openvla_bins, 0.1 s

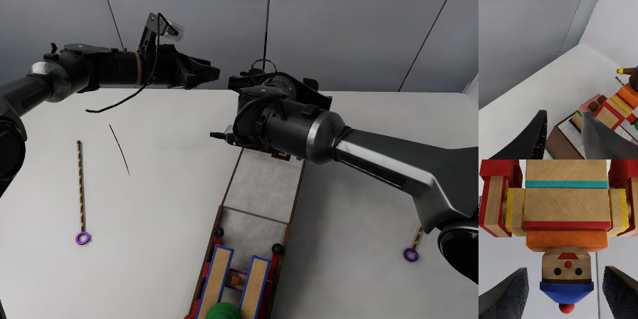R 81 -131 620, 25 -36 90, -96 -24 16, 60. L -60 -172 670, 85 -11 52, 51 42 -75, 26. Camera 665, 0 -58 -81

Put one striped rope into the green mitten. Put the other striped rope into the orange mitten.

128 127 128 128 128 128 175 128 128 128 128 128 128 72
